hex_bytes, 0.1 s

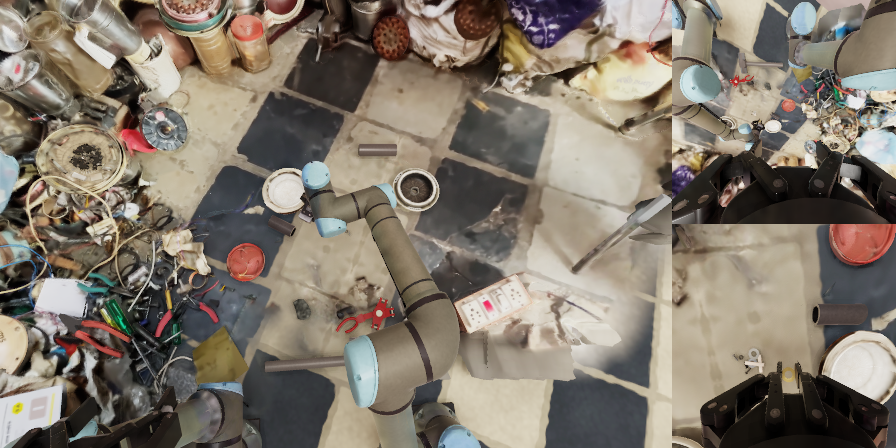R -55 1068 390, -2 100 4, -88 -4 48, 23. L -239 427 -81, -6 88 47, -99 -1 -10, 87. Camera 1151, 0 95 31, 100 0 0

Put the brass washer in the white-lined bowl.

79593D8187C47D47B1C2880080080080080080001A
